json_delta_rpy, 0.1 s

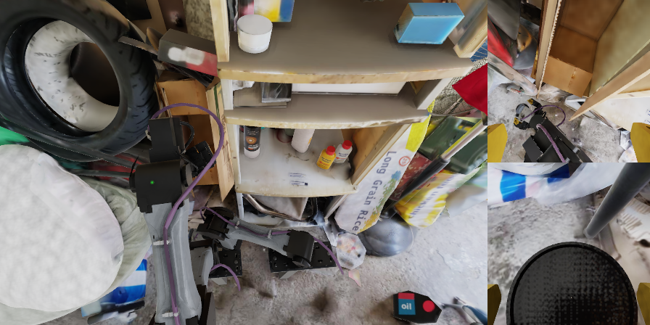R 160 258 177, 21 80 -57, 97 -25 0, 93. L 202 160 816, 61 3 -79, 32 -93 21, 84. Camera -127 35 1349, 51 -3 -86, -8 -100 -2

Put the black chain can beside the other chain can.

{"right": {"position": {"x": 0.2, "y": 1.2, "z": -2.7}, "rotation": {"roll": 0.3, "pitch": 0.0, "yaw": 0.1}}}
